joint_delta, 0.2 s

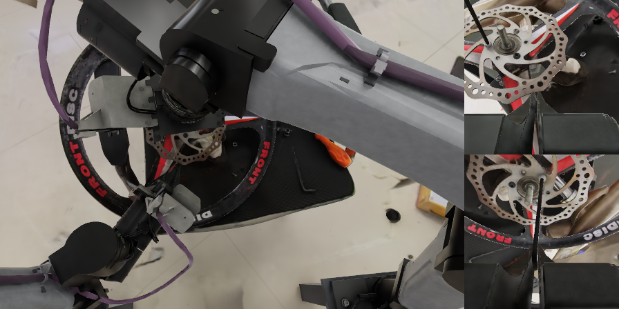R joints 56 112 113 -66 14 -46, 303 12 690, 43 19 -88, 88 10 46, 3. L joints -58 95 9 83 -23 30, 251 67 583, 82 -57 -5, -51 -69 -51, 2. Camera 57 3 1044, 42 -8 -90, -9 -99 5

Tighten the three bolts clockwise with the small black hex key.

R490514528486480641497 L500500500500500500501
